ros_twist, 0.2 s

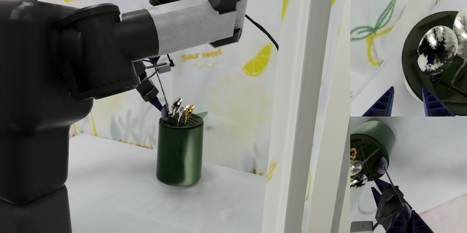R 385 -95 415, 6 21 -98, -86 50 6, 10. L 521 -49 214, 40 -48 -78, -77 -64 0, 36. Camera -531 -649 634, 83 44 -34, 47 -88 0

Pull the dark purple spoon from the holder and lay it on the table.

right_twist: {linear: {x: -0.050, y: 0.040, z: 0.108}, angular: {x: -0.05, y: -0.05, z: -0.08}}
right_gripper: {position: 0.000}
left_twist: {linear: {x: 0.000, y: 0.000, z: 0.000}, angular: {x: 0.00, y: 0.00, z: 0.00}}
left_gripper: {position: 0.036}
